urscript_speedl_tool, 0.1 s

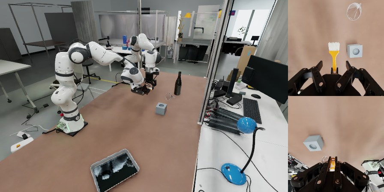R 19 647 1183, 28 82 50, -88 0 48, 19. L 47 623 1232, -2 100 -3, 88 1 -48, 87. Camera 858, 0 50 87, 100 0 0

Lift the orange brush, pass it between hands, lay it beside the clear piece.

speedl(in_tool([0.000, 0.000, 0.000, 0.00, 0.00, 0.00]), a=5) # right
rq_move(255) # right
speedl(in_tool([-0.001, 0.000, 0.027, 0.00, 0.00, 0.00]), a=5) # left
rq_move(1) # left
